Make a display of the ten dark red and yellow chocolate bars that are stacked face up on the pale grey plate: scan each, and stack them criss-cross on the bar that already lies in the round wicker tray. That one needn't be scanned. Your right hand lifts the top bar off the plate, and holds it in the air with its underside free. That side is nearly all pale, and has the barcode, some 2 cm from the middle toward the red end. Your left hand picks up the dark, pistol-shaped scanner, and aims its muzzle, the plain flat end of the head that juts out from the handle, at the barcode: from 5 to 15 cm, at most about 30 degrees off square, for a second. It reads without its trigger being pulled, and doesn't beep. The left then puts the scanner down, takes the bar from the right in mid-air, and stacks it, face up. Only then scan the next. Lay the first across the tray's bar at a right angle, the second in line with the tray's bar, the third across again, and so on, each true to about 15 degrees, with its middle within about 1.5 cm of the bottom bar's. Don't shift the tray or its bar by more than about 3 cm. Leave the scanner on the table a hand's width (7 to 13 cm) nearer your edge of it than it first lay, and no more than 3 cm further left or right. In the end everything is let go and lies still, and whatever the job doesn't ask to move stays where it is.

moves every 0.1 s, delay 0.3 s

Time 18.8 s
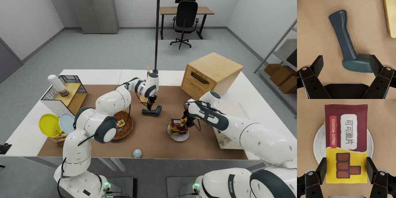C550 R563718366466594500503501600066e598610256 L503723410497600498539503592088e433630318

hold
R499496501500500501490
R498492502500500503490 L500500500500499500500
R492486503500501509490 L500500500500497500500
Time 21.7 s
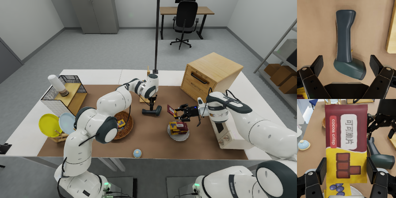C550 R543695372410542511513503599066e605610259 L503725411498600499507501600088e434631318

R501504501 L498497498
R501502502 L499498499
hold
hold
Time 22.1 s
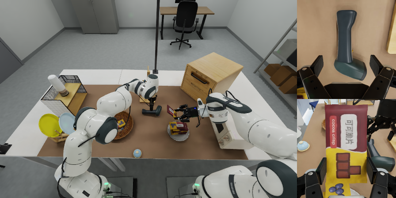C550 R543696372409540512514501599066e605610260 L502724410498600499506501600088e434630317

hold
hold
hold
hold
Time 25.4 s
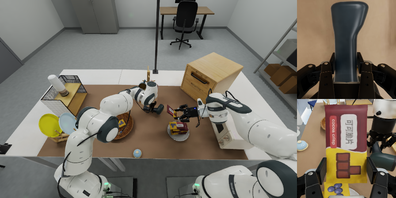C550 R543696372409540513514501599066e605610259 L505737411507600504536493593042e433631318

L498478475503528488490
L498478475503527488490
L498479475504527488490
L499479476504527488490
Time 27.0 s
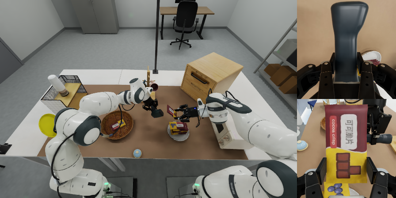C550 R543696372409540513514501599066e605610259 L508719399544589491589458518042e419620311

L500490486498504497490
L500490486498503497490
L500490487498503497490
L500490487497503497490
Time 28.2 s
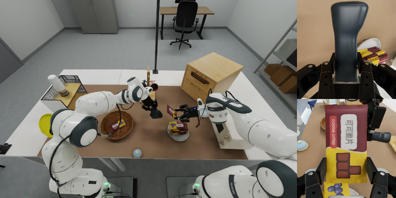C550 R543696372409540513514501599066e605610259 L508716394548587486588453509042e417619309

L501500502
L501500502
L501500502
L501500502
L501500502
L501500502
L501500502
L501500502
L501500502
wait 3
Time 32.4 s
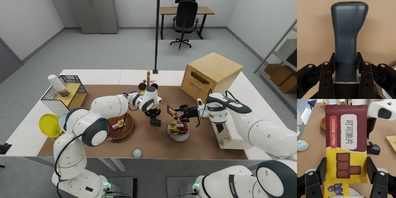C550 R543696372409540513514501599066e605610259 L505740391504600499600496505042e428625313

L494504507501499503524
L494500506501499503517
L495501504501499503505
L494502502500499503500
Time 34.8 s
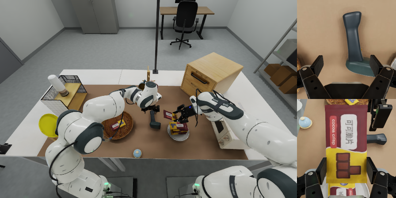C550 R541701368428569503504500600066e602611256 L497720391501600503599499486087e424617302

R495504506500499484490 L471475475507520492500
R495505507500498483490 L469473474508521492500
R495505508500499486490 L473479477507518493500
R489505508500499487490 L472478477508520493500
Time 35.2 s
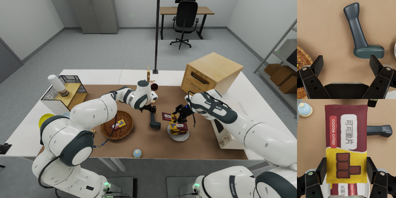C550 R541702366440580500501501600066e600611255 L491712386508600505595494468087e419612290

R484507507500499487490 L473478477508522493500
R472508506500499490490 L480483478509525492500
R460509506500499493490 L486488479510527491500
R452509506500500497490 L495494479510528491500
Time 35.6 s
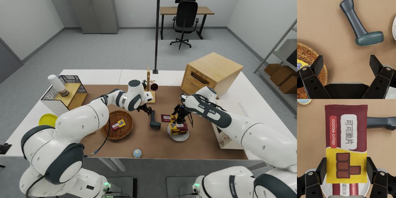C550 R540703365453588498498502600066e598610256 L485704381515599507586491450087e415609278

R447509506 L500498480510528491500
R444509505 L503500482510528491500
R444508505 L503501484510526491500
R455506506 L501502488508519492500
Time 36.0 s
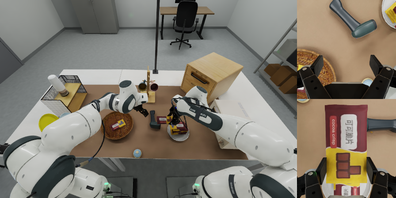C550 R530705364459591497497502600066e596610258 L483700376524597508569489428087e411608270

R459505506 L500502489508518493500
R462504506 L500501489508517493500
R463503506 L501501490507517493500
R468503506 L499501492506512494500
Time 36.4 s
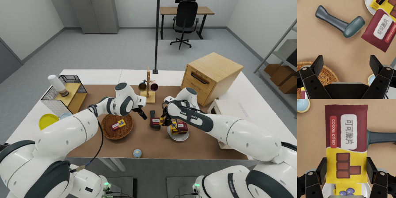C550 R519707363460592497497502600066e593610263 L485700372532595507550489414087e409608266

R471503506 L500501491507514494500
R473502506 L501501490507516493500
R475502506 L501501489507516493500
R478501506 L500501489507516493500
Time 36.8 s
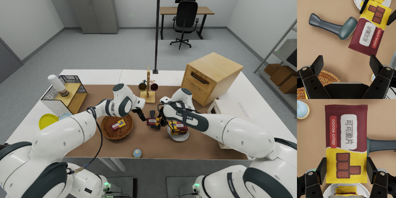C550 R513708363460592497497502600066e592610265 L487699370537593505536490407087e407608265

R481501506 L500501488507516493500
R484501506 L500501488507517493500
R485501506 L499501489506513494500
R486501506 L498501490505511495500
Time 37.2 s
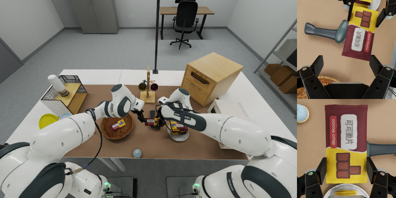C550 R510708363460591497497502600066e591610267 L488699368542591502520493402087e406608265

R488501504 L498501489504510495500
R491501503 L497501490503508496500
R495500502 L496502491502505497500
R498500501 L495502492501503497500
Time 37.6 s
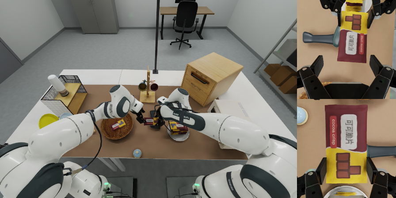C550 R508709364459591497498502600066e591610268 L490698367545589501508497400087e405608265

L496502493501502497500
L495502493501501497500
R502499499 L495502493501501497500
R502499499 L495501494
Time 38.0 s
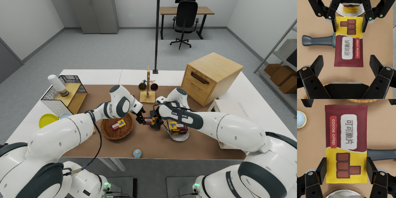C550 R506709365458591497498502600066e590610270 L490698367546589500504498400087e405608265

R502499499 L496501496
R502499499 L498500499
R502499499
R502499499 L500500503
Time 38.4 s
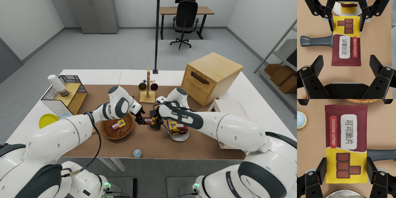C550 R506709365458591497498503600066e590610270 L489699365548588499503498400087e404608263

R502499499 L501501504
R502499499 L501501504
R501499498 L501501504
R501500498 L501501503
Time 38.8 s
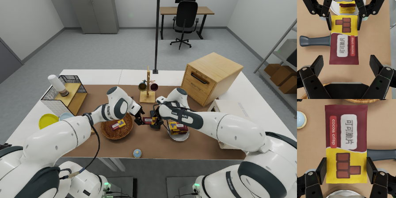C550 R506709365458591497498503600066e590610270 L488698364548587499503498400087e403608262

R501500498 L501502502
R501501498 L501502502
R502501498 L501502501
R502501498 L501502501
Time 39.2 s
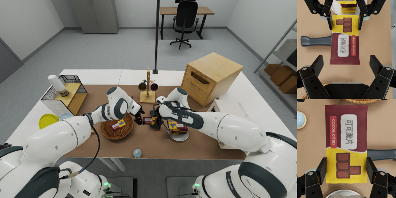C550 R506708365458591497498502600066e590610270 L488698365549587500503499400087e403608262

R501501498
hold
hold
hold
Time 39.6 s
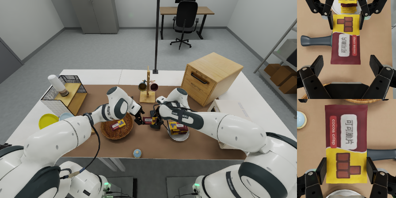C550 R506709365458591497498502600066e590610269 L488699365548588500503498400087e404608263

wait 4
L504509501499500508500
L509519502498501516500
L512528503497501524500
L514531504496500527500
L509523505496499520500
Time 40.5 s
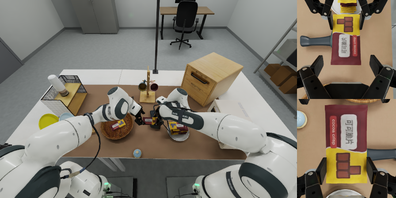C550 R507709365458591497498502600066e591610269 L489701364544590500502499400087e405608265

L503513505496498512500
L495505505497498507500
L490500503498498505500
L490498501498498505460
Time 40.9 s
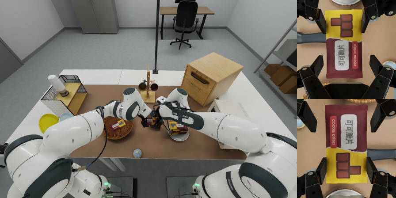C550 R507709365458591497498502600066e591610269 L495708364527596499500499400087e411608271

L491497499498498505460
L493497499499499503460
L496499500500499502460
L496500501500499501460
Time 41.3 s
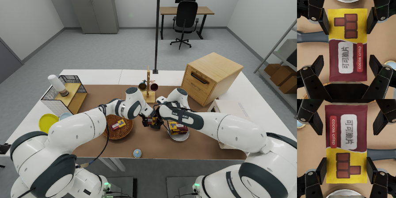C550 R507709365458591497498502600066e591610269 L494709365524597498501497400070e412608273

L496500501500499501460
L496500501500499501460
L496500501
L496500501
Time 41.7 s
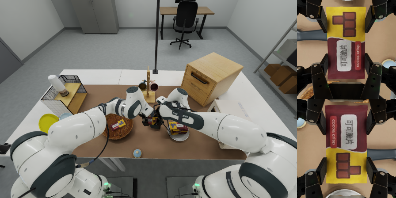C550 R507708365458591497498502600066e591610269 L494708365523597497502497400067e412608273

L497500501
L497500501
R501501500500500499521 L497500501
R501501500500500499521 L497500501
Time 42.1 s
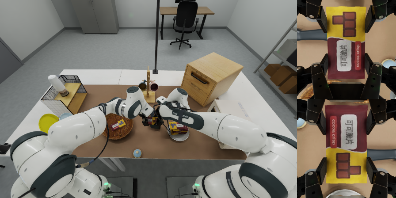C550 R507708365458591497498502600066e591610269 L494708365522597497502497400067e412608273

R501501500500500499521 L497500502
R500501501500500499515
L503500497
R500500502 L505500495
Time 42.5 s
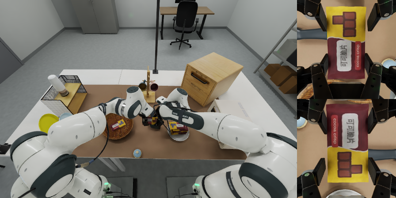C550 R507709364458591497498503600085e591610269 L492708366522598498504497400067e412608273

R500500502 L505500495
R500500502 L505500495
R500500502 L504500496
R500500502 L503500497
R500500502 L501500498
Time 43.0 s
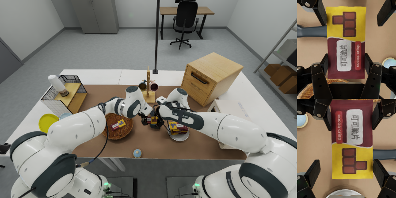C550 R507709364458591497497502600087e591610269 L492708366522598498503497400067e412608273

R500499502
R501496502 L494499499
R502493503 L487499499
R508490502 L472501501500504499490
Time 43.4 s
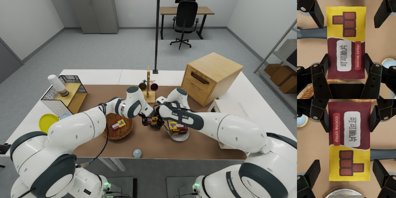C550 R507709364459591497497502600087e591610269 L493709365522598498503497400067e412608273

R514487501 L460502503500508499490
R515488500 L463502502500508498490
R522490499 L460505505500512498490
R528492498500499499500 L459508506499516497490
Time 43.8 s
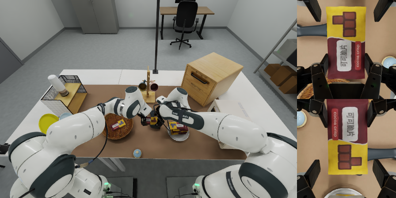C550 R508708365459591497498502600087e591610269 L488709366521598497500497400067e411608272

R528495498 L464509507499516498490
R535501496 L461511509499518497490
R540506495501497499500 L460512511500520497490
R538508494501497499500 L466512510499518497490
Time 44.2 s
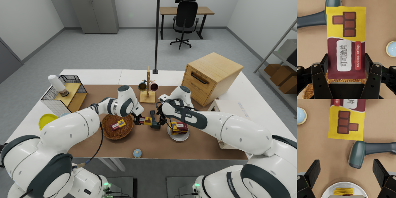C550 R513705366460591498500503600087e592610267 L476711368522597493488496401067e409608272

R540510494501497499500 L464514512499519497490
R542511494501497499500 L462516513499520497490
R538509494501497499500 L466515513499518498490
R540510494501497499500 L463515514499519498490
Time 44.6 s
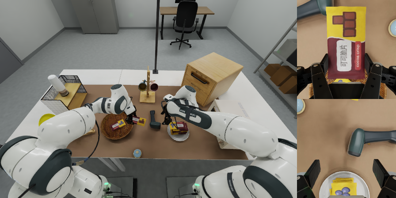C550 R523707367461592498500503600087e593610264 L465714371522597489471496404067e408608273

R541510493501496499500 L461515516499520498490
R536509493501496500500 L465513516499518499490
R538510493501496500500 L461514518499519499490
R540510493501497499500 L458515519499521500490
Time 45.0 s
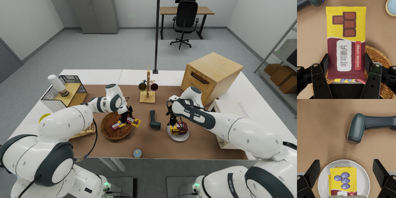C550 R533710367463593498500503600087e595610262 L455718373523596485454496411067e407608277

R536509493501497499500 L462513518499520500490
R537509493501497500500 L459514519499520500490
R538510493501496500500 L456515519499521500490
R534509493501496500500 L460514518499519501490
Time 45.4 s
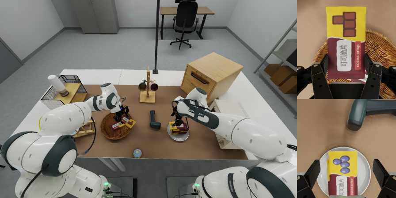C550 R544714367465594497500503600087e596610261 L445722376522596480440497420067e407608281

R532511493501497500500 L458516518499520501490
R528512493501497500500 L458518518499520500490
R522510493501497500500 L464516516499518500490
R517512494501497501500 L470520514499514501490
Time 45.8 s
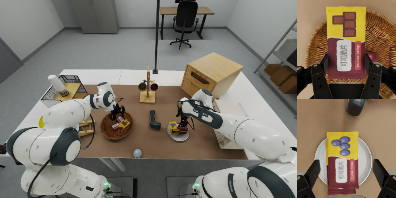C550 R555717367467594497499503600087e597610260 L433726380519595476425498434067e407610288

R512513495502497501500 L477521512499511501490
R509514496502497501500 L481522510499509501490
R506514498502497501500 L485521510500507501490
R505513500502498501500 L487520510500505502490
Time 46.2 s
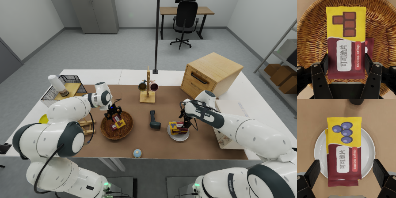C550 R559720366467594496498504600087e597610260 L427730382517595473418499442067e408611293

R503512501502498501500 L490518511501504502490
R503511501502498502500 L491516512502503502490
R502511501502498502500 L491515512502503502490
R502510501502498502500 L492515511503503502490
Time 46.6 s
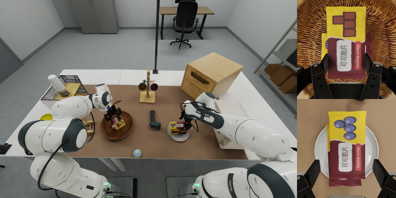C550 R560723365468595496498504600087e597610260 L425735382516594471416497445067e408612296

R501510502502498502500 L492515511503502501490
R500508502503498502500 L493513510502502501490
R500507502503498502500 L493510509502502501490
R500505501502498502500 L494508509502502501490
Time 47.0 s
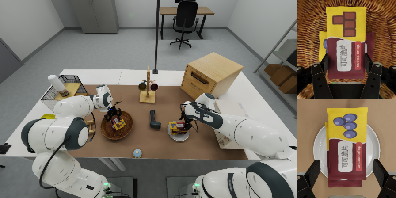C550 R560725365468595495498504600087e597610261 L424738383516594471416497446067e409613298

R499504500502498502500 L494506509503502501490
R499504501502498502500 L494505509503502501490
R499504501502498502500 L494505509503502501490
R499504500502499503500 L495505507
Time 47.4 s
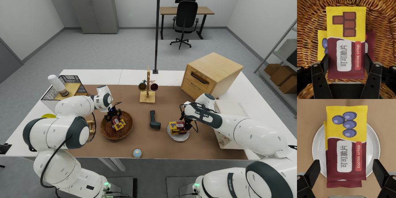C550 R561725365469595496497503600087e597610262 L424739383515594471416497446067e409613299

R499503500 L495504505
L497503503
L499501502
R498499500
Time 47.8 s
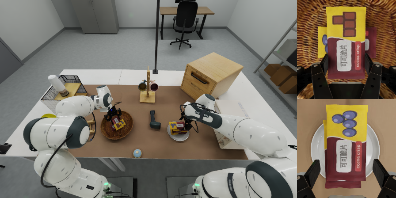C550 R561726365467594497496502600087e597610262 L423740384515595472415498447067e409613300

R498498500
hold
hold
hold
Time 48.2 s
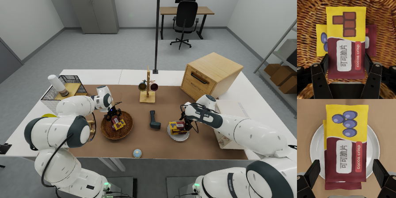C550 R561727365466594497496501600087e597610262 L423740385514595473415497447067e409614300

hold
L501504496
L502507493
L503511492
L503513492
L502510493
L502506495
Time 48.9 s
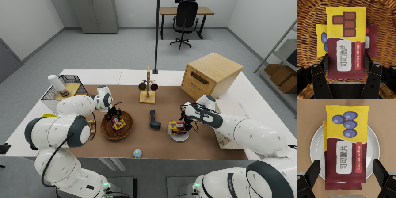C550 R560727365466594497496501600087e597610262 L423741385514595472415497448067e409614301

R500499500500500499460 L502503496500499499521
R500499499499500499460 L502502496500499499521
R500500499499500499460 L502502496500499499521
R500500499499500499460 L502502496500499499515
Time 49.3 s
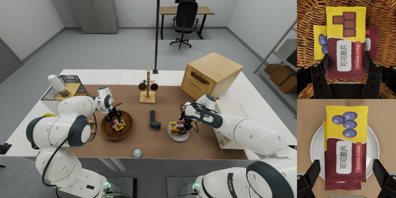C550 R560726365466594498496501600085e597610262 L423743384513595472415497448067e410614301

R501500499499500499460 L502502497
R501500499499500499460 L502501498
R501500499499500499460 L502500499
L502499499
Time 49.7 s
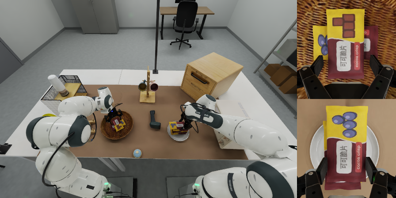C550 R560726365466594498496501600065e597610262 L423744383513595472415496448087e410614301

L502499500
L501498500
hold
hold
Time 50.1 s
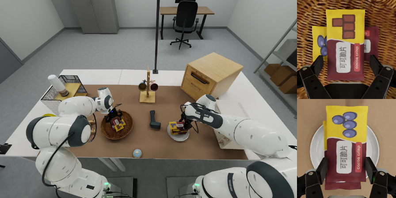C550 R561726365467594497496501600065e597610262 L424744383514595472415497447087e410614301

R500497500 L499485502
R500493500 L497473505
R500488500 L499459506500498500500
R500485501 L500450505499496501500
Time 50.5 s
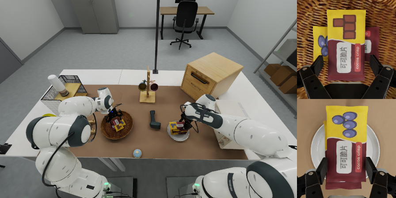C550 R561726365467594497496502600065e597610262 L424744383514595472415497447087e409614300

R500483501501501502490 L507457504498488503500
R500482501 L514468503497482505500
R500482500501501504490 L521482501496477506500
R499482501501501505490 L527491500495474506500
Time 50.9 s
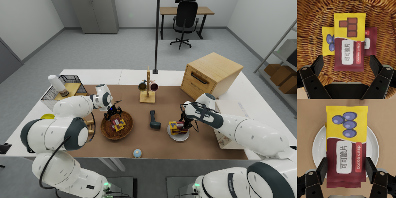C550 R560723365467594496496502600065e598610261 L425733386517596475417500444087e408612297

R498483501501502507490 L531496501495472506500
R496483502501502508490 L532497502496471506500
R494485502501502510490 L532497505497470506500
R493486502501502511490 L531497505498470506500
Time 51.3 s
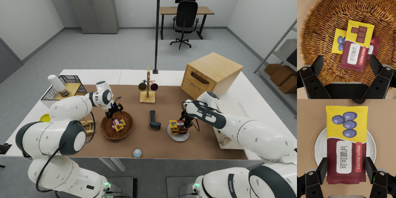C550 R560719365465594497496502600065e598610258 L431728386518596477432495426087e409611293

R492487503501501512490 L531497505498470505500
R491487503502501513490 L531497504498470505500
R490487503502500513490 L531497503498470505500
R490487503502500513490 L531498502498470506500
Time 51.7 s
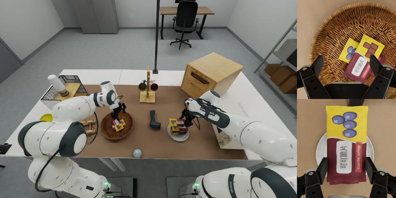C550 R559715366459591498500502600065e599610257 L440728388519596481456491411087e410611293

R490488503502500513490 L531498502498470506500
R490488503503500514490 L531498502498470506500
R490488503503500514490 L531498502498470506500
R490487503503501513490 L530498502498470506500
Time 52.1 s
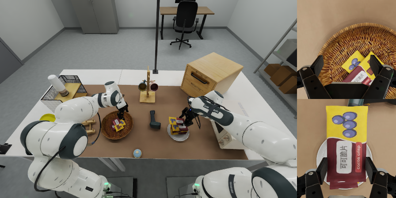C550 R557713367450587499502502600065e600610257 L449727389520597485484489402087e412611292

R490488503503501513490 L529499503498470506500
R490488503503501513490 L529499504498470506500
R491488502503501513490 L528499505498471507500
R491488502503501513490 L528499506499471507500
